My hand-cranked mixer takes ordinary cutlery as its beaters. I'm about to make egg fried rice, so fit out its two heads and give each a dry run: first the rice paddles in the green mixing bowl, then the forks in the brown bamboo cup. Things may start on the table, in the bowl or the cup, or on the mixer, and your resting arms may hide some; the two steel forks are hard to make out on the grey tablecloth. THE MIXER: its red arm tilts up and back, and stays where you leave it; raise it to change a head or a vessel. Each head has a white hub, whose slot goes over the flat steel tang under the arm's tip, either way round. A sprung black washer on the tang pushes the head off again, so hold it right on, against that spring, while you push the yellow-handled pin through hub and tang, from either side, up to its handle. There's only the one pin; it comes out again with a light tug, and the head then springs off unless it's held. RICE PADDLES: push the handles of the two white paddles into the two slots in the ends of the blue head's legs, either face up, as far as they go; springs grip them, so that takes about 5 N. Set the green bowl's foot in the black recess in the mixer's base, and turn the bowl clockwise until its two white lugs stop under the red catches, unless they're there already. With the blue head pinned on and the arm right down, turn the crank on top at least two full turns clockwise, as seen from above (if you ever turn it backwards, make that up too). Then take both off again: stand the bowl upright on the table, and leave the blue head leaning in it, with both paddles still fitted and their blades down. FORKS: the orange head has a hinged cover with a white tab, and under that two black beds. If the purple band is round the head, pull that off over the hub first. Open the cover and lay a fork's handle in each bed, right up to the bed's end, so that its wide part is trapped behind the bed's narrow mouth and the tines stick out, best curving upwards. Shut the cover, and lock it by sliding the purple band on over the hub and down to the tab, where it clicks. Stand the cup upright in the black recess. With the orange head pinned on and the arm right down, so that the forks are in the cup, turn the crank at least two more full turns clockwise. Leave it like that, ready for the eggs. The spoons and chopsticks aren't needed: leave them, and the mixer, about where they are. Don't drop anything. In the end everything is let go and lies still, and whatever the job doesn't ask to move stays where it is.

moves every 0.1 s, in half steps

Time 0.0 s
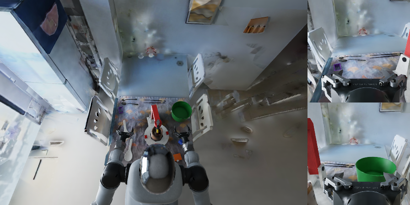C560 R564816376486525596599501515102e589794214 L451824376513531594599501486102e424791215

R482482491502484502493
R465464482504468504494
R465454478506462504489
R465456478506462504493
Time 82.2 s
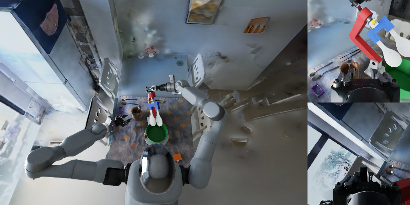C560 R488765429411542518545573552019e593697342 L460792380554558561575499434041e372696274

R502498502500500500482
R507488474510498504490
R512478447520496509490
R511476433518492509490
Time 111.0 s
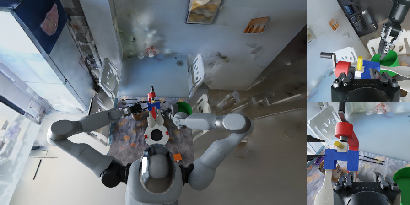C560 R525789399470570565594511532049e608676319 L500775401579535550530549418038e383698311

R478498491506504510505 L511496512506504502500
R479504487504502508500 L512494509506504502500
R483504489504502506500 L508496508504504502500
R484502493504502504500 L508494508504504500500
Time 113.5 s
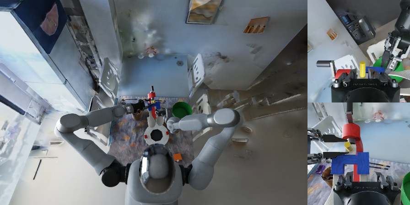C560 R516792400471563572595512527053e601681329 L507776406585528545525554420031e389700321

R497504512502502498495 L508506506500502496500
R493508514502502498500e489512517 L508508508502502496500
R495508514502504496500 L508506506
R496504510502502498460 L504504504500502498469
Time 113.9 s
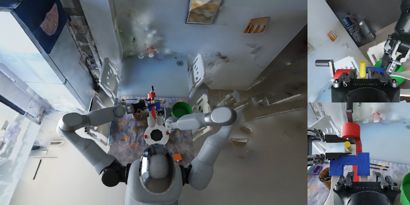C560 R515794402474563573596510526044e599683331 L509777407586525544525554420026e390701323

R496498506502500500460 L504500500500502498469
R500498504500500500462 L500502500500500500479
R500496504500500502468 L500502500500500502486
R500496504500500502468 L500502500500500502486
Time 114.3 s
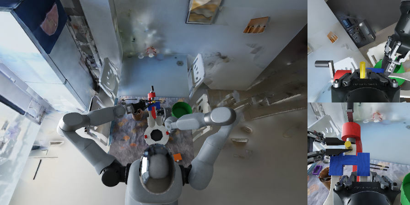C560 R515794402474563573596510526033e599683332 L509777407586525544525554420014e390702324

R500496504500500500467 L500502500500500500486
R500496504
R500496504
hold
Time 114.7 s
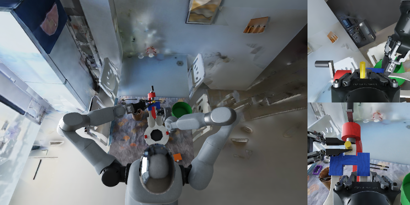C560 R515794402474563573596510526033e599683332 L509777408586525544525554420014e390701324

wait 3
R500496502 L500498498
R500496504 L500496498
R500496504 L504486492
R500496502 L505474486
R500498502 L507470482
L505474486
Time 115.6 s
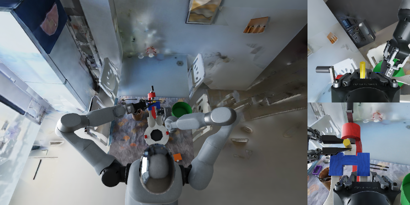C560 R515793403474563573596509526033e599682331 L510773406586525544525554420014e389700322

L505480488
L504486494
L502488494
Re508510502 L502486494
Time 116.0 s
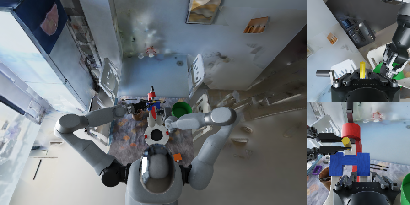C560 R515793403474563573596509526033e599682331 L511771404586525544525554420014e389699320

Re508510502 L502482492
L502482492
L502486494
L502492496
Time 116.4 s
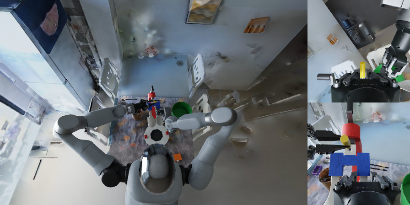C560 R515793403474563573596509526033e600683331 L511768402586525544525554420014e388698319

L500494500
L498496500
L498496500
L498496500
L500496502
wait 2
R500506490 L477486485
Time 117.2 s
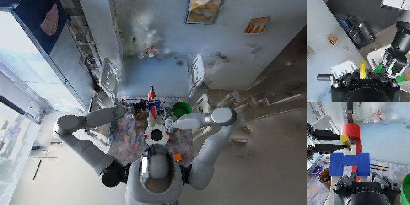C560 R515793403474563573596510526033e600684332 L511768402586525544525554420014e388698319

R503510482 L455472470
R505514474 L448470462
R508526460 L475482475
R510534450 L494494490
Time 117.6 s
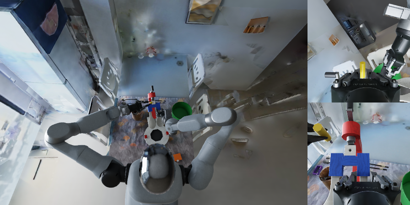C560 R516794400474561575596510526033e601684331 L503763397586524544526554420014e380699307

R534542452498490498490
R556546459500478496490
R551536474498488496490
R550522502498488496490e547504470 L486526495497498512490
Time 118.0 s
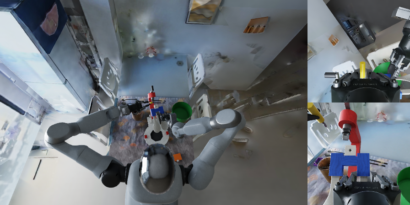C560 R523800395466560572592508537033e607685328 L502764397586526544525554420014e380699307

R549512522500476498490e556504457 L474550491493496522490
R572512537500482498490 L473550489493496522490
R566512543502482496490 L473548487493498522490
R560516547502480496490 L473550487491498522490
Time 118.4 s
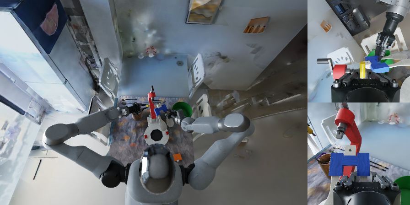C560 R532801402454559566584507553033e616687322 L496774395579542545519553417014e380697305

R564518555502480496490 L473550489491498524490
R563518557502480496490 L473550489493498524490
R561520557502480498490 L473548489493498522490e506490504
R559520557502480498490 L473552487493496522490e508490506
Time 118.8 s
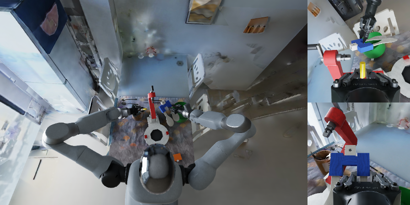C560 R541802413443558558574504568033e619690321 L490785393569557544512551415015e382693305

R544516538500490496490 L486530493495498514490
R544510538500490496490 L485532489495500514490
R540508538500480498490e505528514 L476542493495498520490
R557506560502482498490e503538522 L472552489493496524490
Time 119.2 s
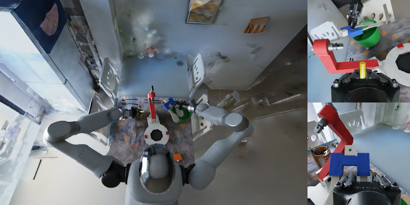C560 R548803420438558553566502575033e619693323 L486792392562566543508549413015e384691307

R540504542500490498490 L484530493495498514490
R538510540500490498490 L484532491495498514490
R536514540500482498490 L474546491493498520490
R554518556502482498490 L471554487491498522490
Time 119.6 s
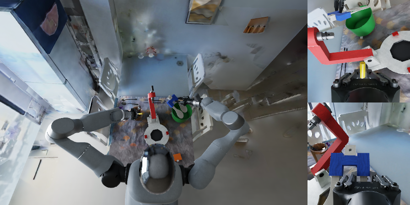C560 R557803430431558545555500584033e618701329 L481801390550576541503545411015e389687311

R542542540502488498490 L470554489491496522490
R529568521 L470554491491496524490
R516586499496496498490 L470554491493496524490
R508556496 L484530497497498514490e515502521
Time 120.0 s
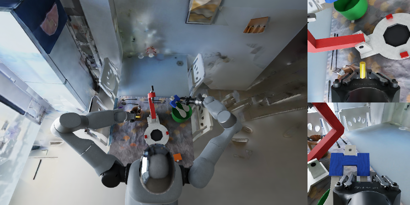C560 R563814434430558542551499586033e616712335 L475811388536585537498541409015e396684317

R506552496 L484530495495498514490e515504521
R504562494 L476540495493498518490
R505586488 L472552491491498522490
R504560490e500544506 L482532495495498514490
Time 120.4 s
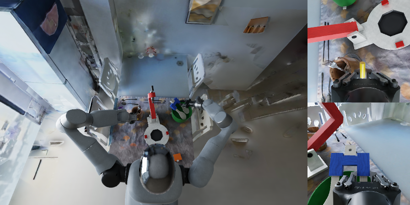C560 R564825434430558541550499587033e614720337 L470819386525591533495535407015e401684323

R502538494e502530502 L482536495495498516490
R504532498 L470552493493496524490
R506536494 L474548491493496522490e568490547
R500528492 L474548493493496522490e578490547
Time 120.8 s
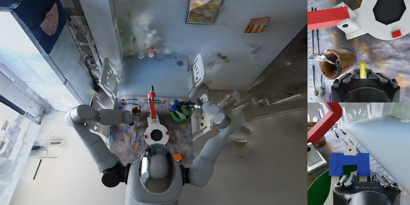C560 R565831433430558542551499586033e615725337 L465828384510595529493530405015e411684331

R498516494 L466556493493498528490
R498514494 L468550493493498524490
R496512494498500502514 L472550493493496522490e584508542
R496508494498500502513 L468556493491496526490e602514548
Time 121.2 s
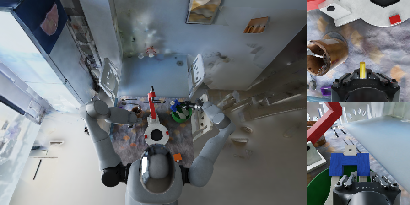C560 R566832433430558542550498586033e615726337 L459837382495597525492524403015e424685339

R496506494498500500512 L472550495493498522490
R496508492 L476552499495498514490
R496508492 L482564501497498512490e554546536
R496506494 L486570499497498512490e558552536
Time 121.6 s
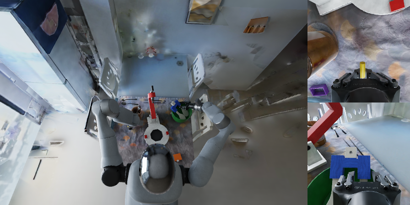C560 R565832433430558542550499586045e615725337 L454850380481596519490518402015e437693347

R508476490 L494552502498500506490
R517448481 L496538504
R521438485 L500528504
R514458461500494498500 L504520502
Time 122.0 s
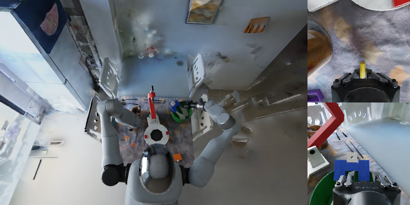C560 R568824430430558541550498587045e618718334 L453857380479596519490517402015e441699351

R507476436498490496500 L504514504
R506486448498492498500 L504510504e516504503
R502496446498492498500 L504506502502500500518e518502503
R499504432500488496500 L504506500502502500518
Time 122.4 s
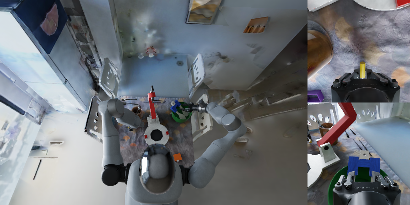C560 R568821420429560536544498590045e621712330 L453858381479596520490518402015e443700351

R501506436500490496500 L502506496500502500516
R500500500500500500500 L500500500500500500506
R500500500500500500500 L500500500
R502502494
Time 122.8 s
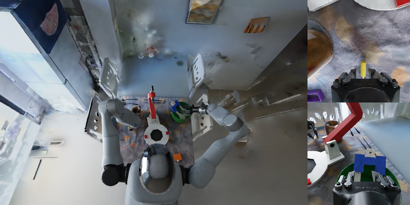C560 R569822415429561534541497591045e623710328 L453858381478596520490518402031e443699351

R501504488
hold
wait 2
R501504468500494498506 L502476500
R499508438498490496506 L504450498500498498500
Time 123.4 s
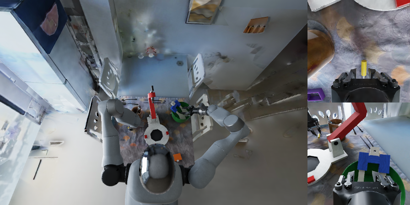C560 R569823410428562532538497592048e624709326 L453855382479596520491518402032e442697350

R499510424496488494500 L506436496
R495510424498488494500 L510438498498492494500
R495512426500488496500e523488469 L516438501495486488500
R497512434498490496500e525496469 L514446509497484488500
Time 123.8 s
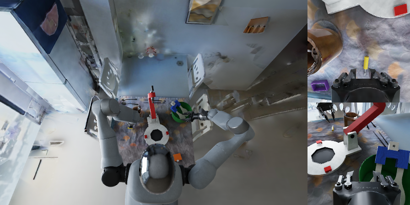C560 R568825397429566525530496595050e626705322 L454844382482597517497517401032e439688345

R497512436498490496506 L517448511497482488500e493460474
R495510434500488496506 L519448513497480488500e495462474
R499512436498490496505 L515450521500484490500
R499514436498490496505 L513452519499482488500
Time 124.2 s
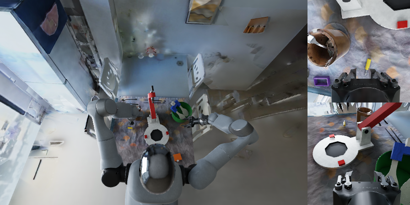C560 R568828383430569518522496598056e630703317 L458833384489599512513514402032e436680340

R499514432500488494500e523498467 L511448524499480486500
R499514434500490494500e524502465 L509450526499482488500e497472478
R495512438500490496500 L503450532502482490500e503470478
R495514434498488496500 L498446538504482490500
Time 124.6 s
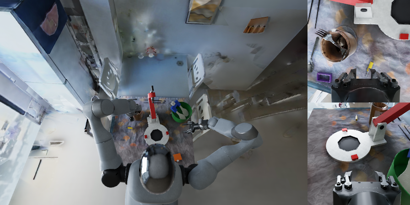C560 R569831371431572513514495599059e633703312 L460824388495599511526512404032e434676336

R497514436498490496500 L496450538506482490500
R497516436500490496507e517502473 L490454544506482490500
R497518432498488494507e519504471 L488454549505482488500e493482482
R495516438498490496505 L484458551508484490500e501482484
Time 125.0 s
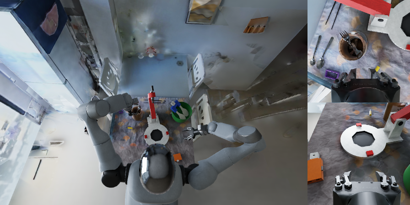C560 R568835356434575506505496600065e635702308 L458814398503599515540512409032e429672331

R493514440500490496500 L486468551508484492500
R495520432498490496500 L492478550505482488500
R493518436498490496500 L492482548503484488500
R493520436498488494506e517512473 L500498542501482488500e505512514
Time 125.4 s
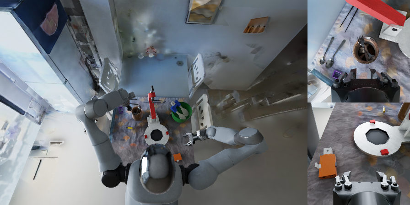C560 R568839344437577500496496600066e637702305 L456810407510598519552511415032e427673331

R493520432498488494506e521516469 L508510542499480486500e511520522
R489516438498490498505 L504514536500484490500
R489518438498490496505 L508522538499482488500
R491520438498488494500 L514528535497482486500
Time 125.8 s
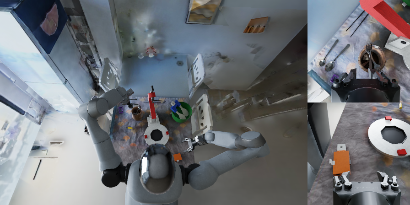C560 R567843333439579496489497599072e639704301 L458812414515597520562506422032e428677335

R491518438498488496500e517520475 L511530532495484488500e511534528
R494512462498494498500e521524469 L507514520498492494500e519514517
R491508470498498500500 L507520514500498500500
R495508470500494498500 L508528510500498500500
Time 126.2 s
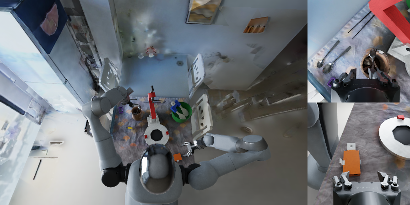C560 R566846324442581491483498598074e642707297 L459818418519596519568501426032e430683339

R495510466498494498500 L510532508
R497510472e511518483 L510522510500498498500
R497508478498496500500e513520477 L510516508
R495506482 L508514506
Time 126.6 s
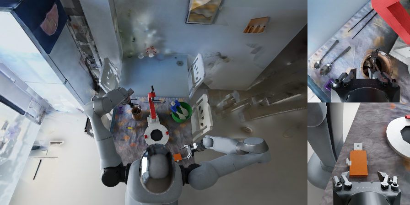C560 R566847320443581489479499598074e643710295 L460823420519596519569501427032e430686342

R495504486500498498500 L508514504
R497506482 L508514506
R497504482498496500500e507514486 L508514506500498498500
R499504488e509516482 L508510504
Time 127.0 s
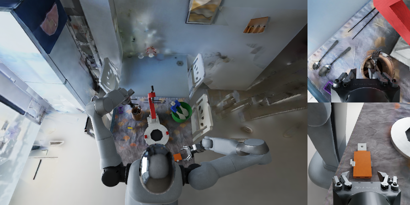C560 R565848316444582487477500597074e644711294 L461826420520596519569500428032e431688343

R500504496 L506506502
L504502500
hold
L504500500
L504500500
L504500498
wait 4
L502522500
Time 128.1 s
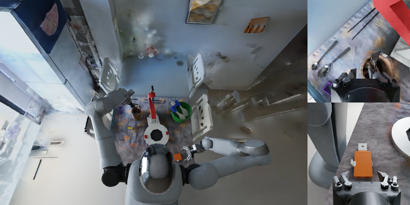C560 R565848316444582487477500597074e645712293 L462826421520596520569500428032e431689344

L500546500
L500550500498500500494
L500538502500500500494
Re507510486 L502522506502500500495
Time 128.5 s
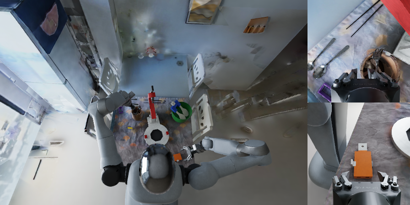C560 R565848316444582487477500597074e645712292 L462835420520596519569500428027e431695347

Re507510482 L500516502
L500506504500500500473
L500502504500502500473
L500500502500502500483
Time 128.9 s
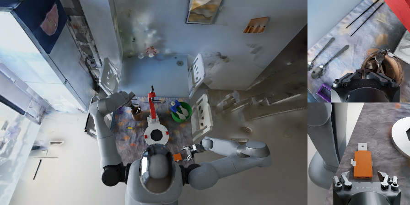C560 R565848316444582487477500597074e645713291 L462836421520596519569500428008e432696347

L500500502500500500493
L500500502500500500493
L498500502500500500493
R492516498 L500470500
